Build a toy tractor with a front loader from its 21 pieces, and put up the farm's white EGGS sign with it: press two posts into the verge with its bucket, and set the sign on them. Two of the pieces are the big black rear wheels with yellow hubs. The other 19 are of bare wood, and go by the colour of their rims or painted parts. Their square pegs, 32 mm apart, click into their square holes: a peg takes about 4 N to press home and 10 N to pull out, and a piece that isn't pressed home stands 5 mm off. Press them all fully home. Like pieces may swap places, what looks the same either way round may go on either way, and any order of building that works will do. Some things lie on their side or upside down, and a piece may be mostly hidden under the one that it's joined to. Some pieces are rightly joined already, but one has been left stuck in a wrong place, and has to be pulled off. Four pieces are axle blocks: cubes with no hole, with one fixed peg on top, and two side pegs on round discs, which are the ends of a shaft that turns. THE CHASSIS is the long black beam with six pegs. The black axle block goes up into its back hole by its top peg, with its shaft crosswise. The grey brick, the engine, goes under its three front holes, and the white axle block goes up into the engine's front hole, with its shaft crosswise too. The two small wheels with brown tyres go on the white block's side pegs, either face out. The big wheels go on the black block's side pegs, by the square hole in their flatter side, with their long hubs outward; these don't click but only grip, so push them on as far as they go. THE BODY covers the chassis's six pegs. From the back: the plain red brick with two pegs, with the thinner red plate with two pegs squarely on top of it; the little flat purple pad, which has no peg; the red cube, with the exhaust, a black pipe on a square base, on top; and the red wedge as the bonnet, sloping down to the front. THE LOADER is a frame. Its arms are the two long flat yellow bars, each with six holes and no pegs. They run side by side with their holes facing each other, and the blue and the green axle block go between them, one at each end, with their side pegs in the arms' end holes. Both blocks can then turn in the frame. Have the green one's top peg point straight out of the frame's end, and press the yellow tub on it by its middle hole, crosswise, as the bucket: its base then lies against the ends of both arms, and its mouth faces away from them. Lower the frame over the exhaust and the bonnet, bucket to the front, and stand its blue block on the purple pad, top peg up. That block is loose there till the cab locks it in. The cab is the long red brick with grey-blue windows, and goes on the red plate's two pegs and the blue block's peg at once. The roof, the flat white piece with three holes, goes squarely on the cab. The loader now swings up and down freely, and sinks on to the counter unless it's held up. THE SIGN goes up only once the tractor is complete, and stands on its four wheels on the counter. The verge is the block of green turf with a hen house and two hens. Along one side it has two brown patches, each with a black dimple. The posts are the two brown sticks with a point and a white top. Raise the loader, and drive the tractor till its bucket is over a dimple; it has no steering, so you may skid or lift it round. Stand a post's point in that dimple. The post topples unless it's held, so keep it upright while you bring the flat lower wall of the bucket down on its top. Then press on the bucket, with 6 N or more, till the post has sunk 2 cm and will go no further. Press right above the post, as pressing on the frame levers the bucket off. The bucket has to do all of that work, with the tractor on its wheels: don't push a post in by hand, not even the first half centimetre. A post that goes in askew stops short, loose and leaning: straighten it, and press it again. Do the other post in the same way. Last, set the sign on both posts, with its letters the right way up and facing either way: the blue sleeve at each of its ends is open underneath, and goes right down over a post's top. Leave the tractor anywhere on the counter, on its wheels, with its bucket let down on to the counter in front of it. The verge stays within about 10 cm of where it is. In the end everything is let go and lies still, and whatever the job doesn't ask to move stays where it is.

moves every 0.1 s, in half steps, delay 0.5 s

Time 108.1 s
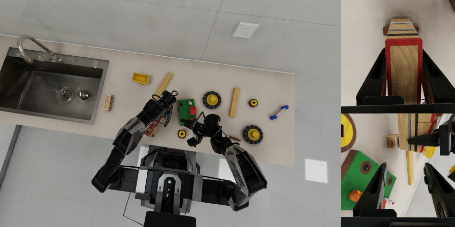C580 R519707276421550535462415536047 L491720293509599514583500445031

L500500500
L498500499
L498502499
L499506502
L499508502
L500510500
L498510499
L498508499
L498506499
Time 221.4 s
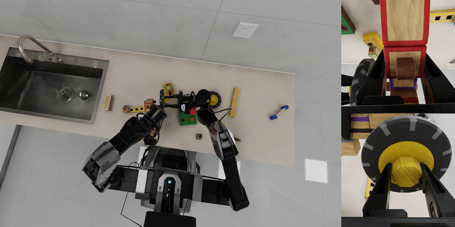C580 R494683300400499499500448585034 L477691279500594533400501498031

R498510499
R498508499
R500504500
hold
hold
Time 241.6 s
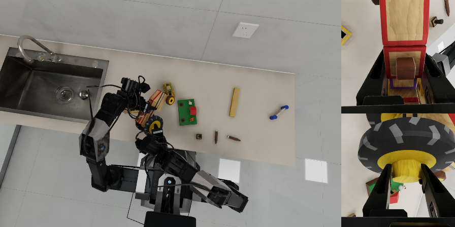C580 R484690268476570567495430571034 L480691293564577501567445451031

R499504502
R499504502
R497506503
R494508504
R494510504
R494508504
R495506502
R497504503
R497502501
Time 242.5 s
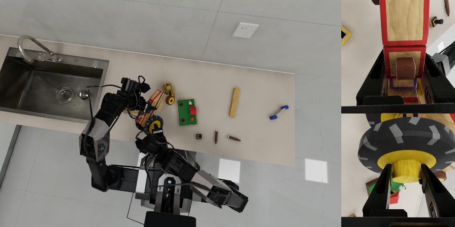C580 R484691268476570567495430571034 L480691293564577501567445451031

hold
hold
R489508504499500497490 L504496495499500497490
R482514507 L508494492498502495490
R482514505498500499490 L511490490496502494490
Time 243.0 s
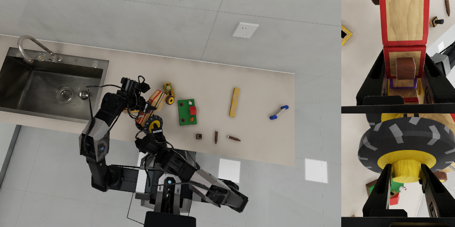C580 R483691269476570567495430571034 L480691293564577501567445451031

R488514502 L513488486496502494490
R491514500 L519486482494504493490
R492516499496498500490 L520486480494504493490
R492516499 L519486482494504493490
R490518498 L520484480495504491490
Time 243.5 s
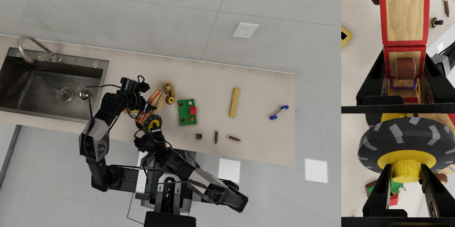C580 R482691270477570567495430571034 L480691294565576502567445451031

R490518498 L520486480495504491490
R492518499 L520486480495504491490
R494510499500498500490 L512490488497502497490
R497504501500500500490 L502496495499500502490
R499500502 L499498497
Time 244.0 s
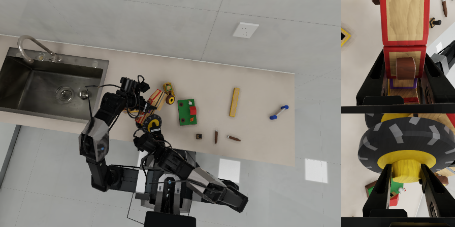C580 R481692270477571567495431572034 L480690293566576501566443451031

R501498503502502501490 L496504500500498504490
L497504501
hold
R501504498
R503504499
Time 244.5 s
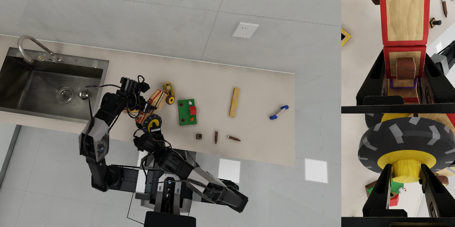C580 R481692270477571567495431572034 L480690293565576501566443451031

hold
hold
hold
hold
R501500498500500500517
R501500498500500500517
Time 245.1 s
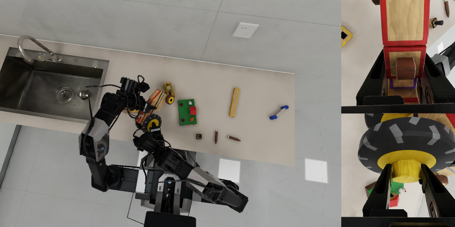C580 R481692270477570567495430572034 L480691294564577502567445451031

R500500500500500500515
hold
R501504498
hold
hold
hold
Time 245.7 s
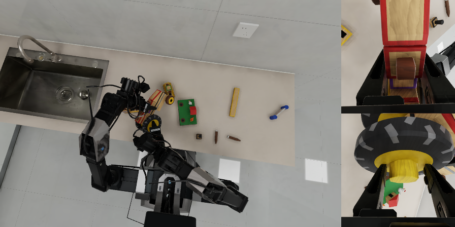C580 R481692271477570568496430571049 L480691293564577501568444452031

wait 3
R502490490
R506480481
R517462462493500497500 L495502496504504502490
R525448448486502496500 L490506493505506504490
R550462456469506497500 L480514485510512511490
R571482468451510496500 L472518479517518516490
R598514490444516498500 L463522471520526520490
R609536506445520502500 L457524468523530523490
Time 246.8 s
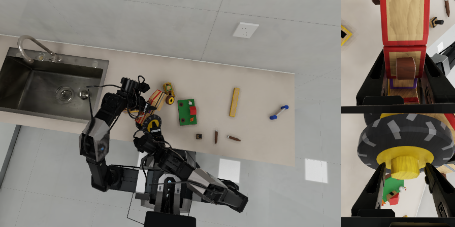C580 R484691267480573566494432573050 L480691293564577501567445451031

R617552507456516501500 L455524467521532527490
R616552509471514501500 L457524468521534527490
R599538504487508501500 L459526469519536526490
R582530501 L460530467517538527490
R557518499 L463534469514538528490
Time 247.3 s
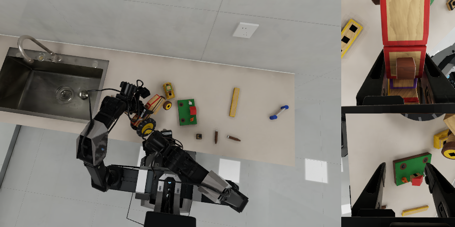C580 R500690259484593533500467594050 L473697288553585502562462431031

R541510496 L464536471514538528490
R518500499 L469542476512538527490
R506498501 L475546478510538526490
L484550487505524518490
L492550492502512510490
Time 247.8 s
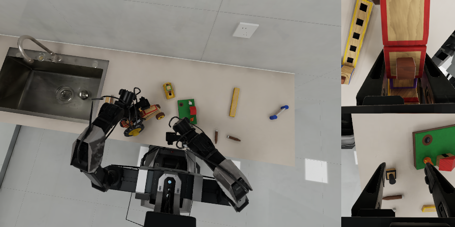C580 R522701260487597520506480598050 L463703282534594503542487410031

L495540496499506506490
L493530495499504506490
L495516498
L494508499
L495506498
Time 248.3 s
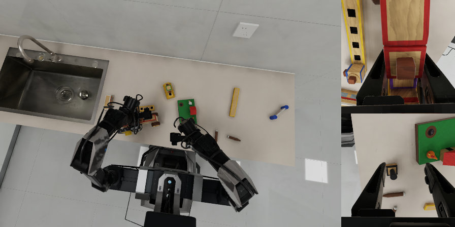C580 R525701259486597521506480598050 L459713279521598504520500402031

L495506498
L495504498
L495504498
L496504498
L496502498
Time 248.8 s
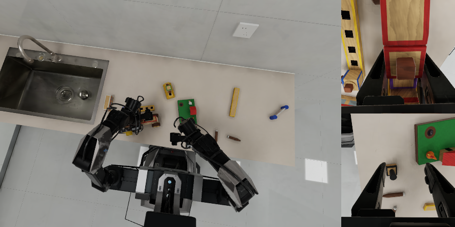C580 R524701259486597521506480598050 L459717278521598504519499402031

hold
hold
hold
hold
L500500500500500500517
L500500500500500500517
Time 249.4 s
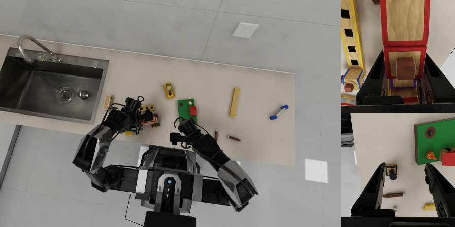C580 R524701260486597521506480598050 L458717278519598504518500402031

L500500500500500500514
L498504499
L499506497
L498504499
L500504500
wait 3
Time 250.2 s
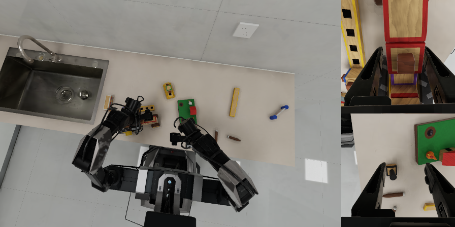C580 R524701260486597521506480598050 L458717278519598504518501402046

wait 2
R512492498500502500500 L498486499
R520486498500504500500 L496474498
R548468495500512500500 L496444500
R569454491500518500500 L493416501
R593436488502526501500 L508416501509498489500
R604426486501528503500 L520432500515498480500
R595432487502526501500 L557464485515498470500
R580442491502522501500 L587484475517500462500
R552458496502514501500 L612506464515506461500
R535470500502510501500 L618516460513506460500
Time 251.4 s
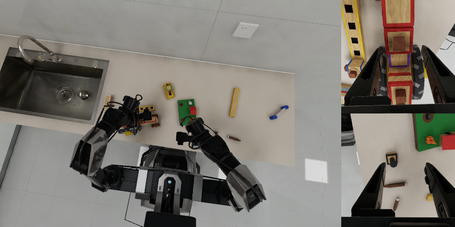C580 R536693258487597522516480597050 L458704278520598505518501402046

R517484501 L621528457509510460500
R506492501 L620534454506512461500
R502496501 L621540459503512462500
L620550456501516463500
L619554458498518464500
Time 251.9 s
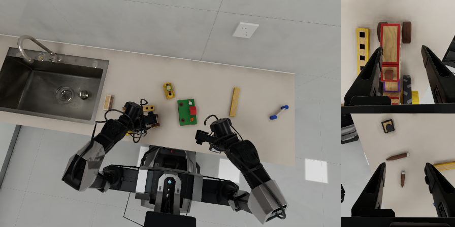C580 R553682256491597523531480593050 L479701274549585518521509403046

L616556459495518465500
L613560462495520467500
L609564465495522467500
L591562472494520473500
L577556479494518478500
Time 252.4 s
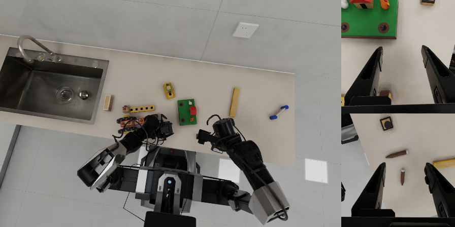C580 R553682256491597524531480593050 L509709266578561515513507401046

L549538487496512485500
L532526492498508488500
L515512496498504495500
L507502499
L503498497
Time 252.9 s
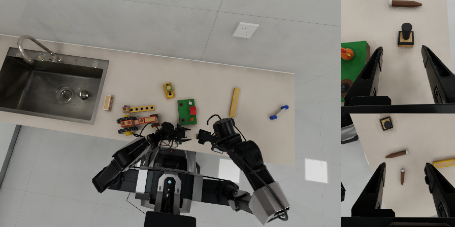C580 R554681256491597524532480593050 L533722259592539499498501400046

L502498496
L502498496
L502498496
hold
hold
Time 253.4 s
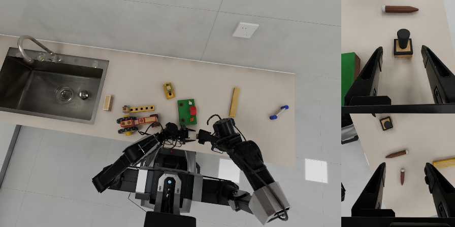C580 R554681256491597524532480593050 L537725259594535496496501400046

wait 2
L512512498500500500509
L525524498498500499509
L535542495498500499505
L537552494
L530544496
L520532498
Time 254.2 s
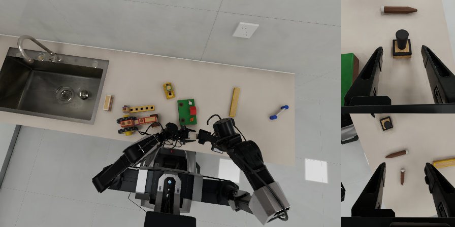C580 R554681256491597524532480593050 L538725258594535496495501400050

L510514502
L503504503
hold
hold
hold
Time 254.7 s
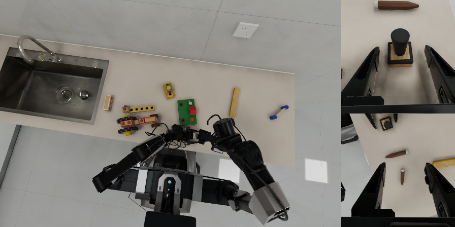C580 R554681256491597524532480593050 L546734257594534494494499400055

L499502502500500500460
L499502502500500500460
L499502502500500500460
L500502500500500500470
L500502500500500500471
L500502500500500500471
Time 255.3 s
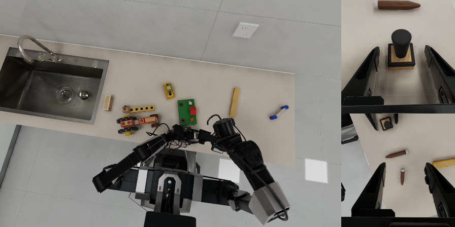C580 R554681256491597524532480593050 L546734257594534495494500400042

hold
hold
hold
hold
L500488500
L500474500
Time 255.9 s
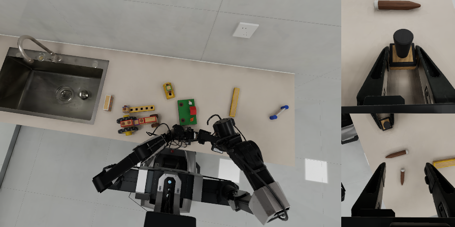C580 R554681256491597524532480593050 L546734257594534495494500400031

L492446503498490505490
L489418506498478505490
L462404512496462509490
L435410515493448512490
L409422519493444512490
L400428520493444510490
L393436521495444511490
L392438523497444507490
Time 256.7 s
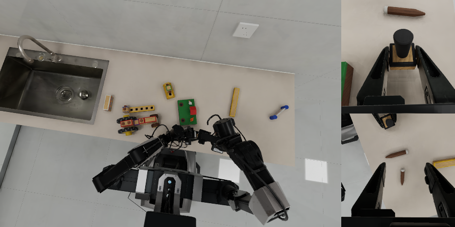C580 R554681256491597524532480593050 L543724259591539509511496401031

L390442522499444506490
L389446524502444505490
L387450525503444503490
L386452527505444502490
L383458528508444501490
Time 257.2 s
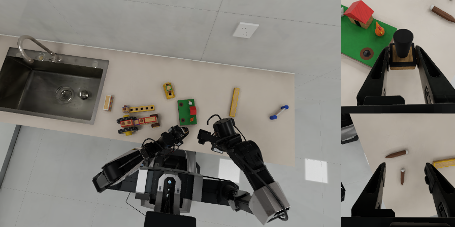C580 R554681256491597524532480593050 L518709266571550550560494420031

L383462528511442500490
L383472528515440500490
L386478527518440499490
L405496522518446499490
L425508517520452500490
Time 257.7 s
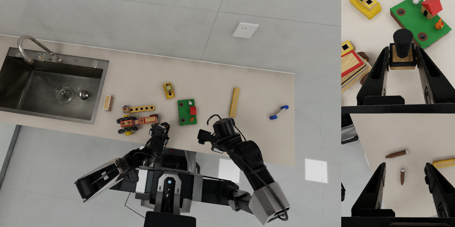C580 R554681256491597524532480593050 L490699273535551578592498460031

L457518509513468501490
L479526504507480503490
L493512501504492500490
L498508499
hold
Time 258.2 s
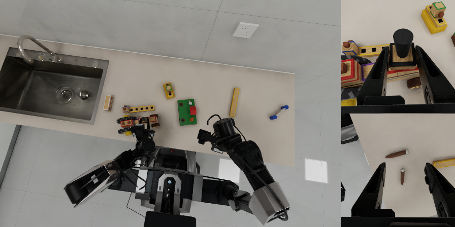C580 R554681256491597524532480593050 L465695279492537593600499509031

hold
hold
hold
L496500498
L495506496499498502490
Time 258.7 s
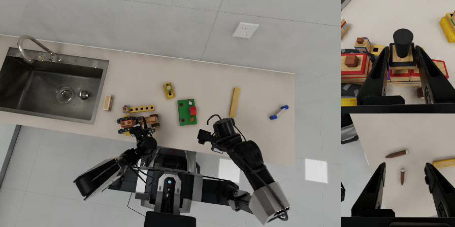C580 R554681256491597524532480593050 L462699280483534593598500518031

L497510497
L500510500
L500508500
L498504499
hold
hold
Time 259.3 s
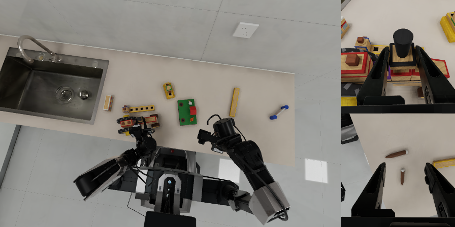C580 R554681256491597524532480593050 L461700280483534592598500518031

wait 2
L499500497
L499502497
L501506498
L500508500
L500510500
L500510500
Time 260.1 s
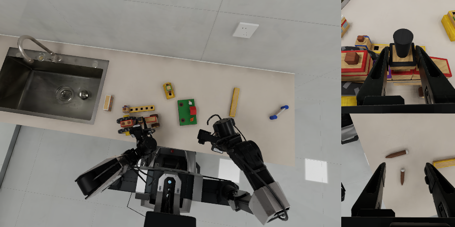C580 R554681256491597524532480593050 L461700280483534592598500519031

L500510500
L500508500
L500504500
hold
hold
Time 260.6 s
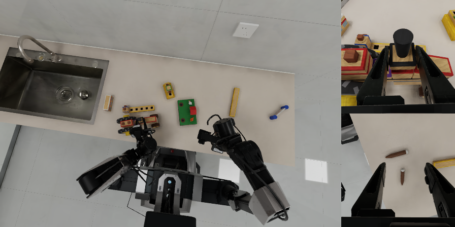C580 R554681256491597524532480593050 L461702279483534592598499519031

L501512498
L501520498498502504490
L501522498496504505490
L502522496493504506490
L502522496491504505490
L500522496491504505490
